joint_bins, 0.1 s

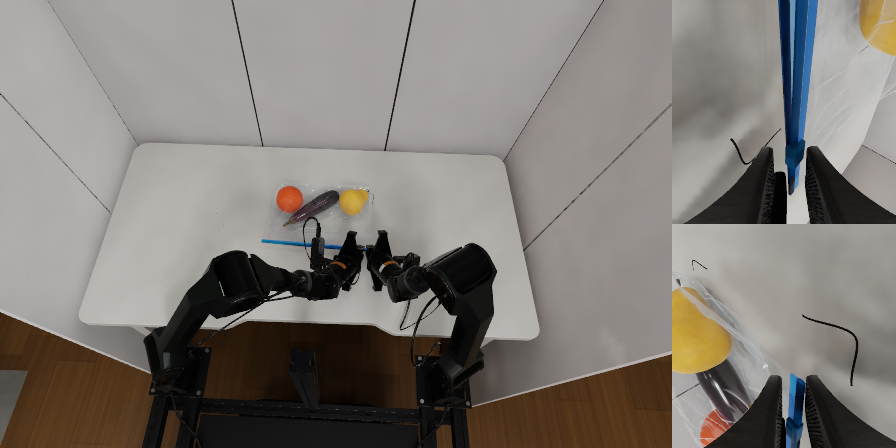R joints 34 105 -24 18 -37 98, 320 -141 49, 71 27 -65, -68 2 -73, 12. L joints -64 127 -66 -61 -29 -68, 315 -108 49, 68 -40 -61, 65 -4 76, 17. Camera -154 -39 1059, 48 0 -88, 3 -100 2

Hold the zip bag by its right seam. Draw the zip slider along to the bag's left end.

129 128 128 129 127 128 0 129 128 128 128 129 129 29
